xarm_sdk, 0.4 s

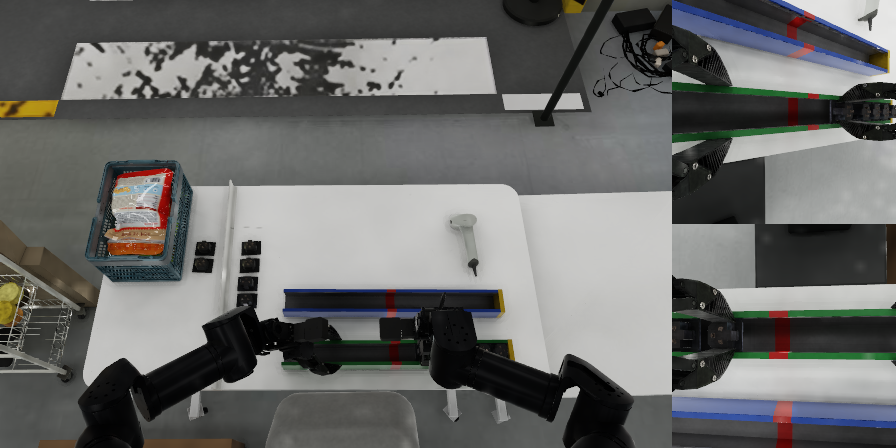R 355 -202 74, 0 1 -100, 100 -4 0, 32. L 362 11 55, -2 -62 -78, -100 3 0, 62. Camera 70 6 1362, 45 0 -90, -4 -100 -1
right.set_servo_cartesian([355.0, -202.4, 74.1, -180.0, -0.4, 87.8])
right.set_gripper_position(289)
left.set_servo_cartesian([361.5, 10.7, 54.8, -179.9, -38.3, -91.9])
left.set_gripper_position(566)

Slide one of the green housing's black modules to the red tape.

right.set_servo_cartesian([355.3, -161.5, 74.3, -179.9, -0.4, 88.1])
right.set_gripper_position(0)
left.set_servo_cartesian([361.5, 10.8, 54.8, -179.9, -38.3, -91.9])
left.set_gripper_position(199)
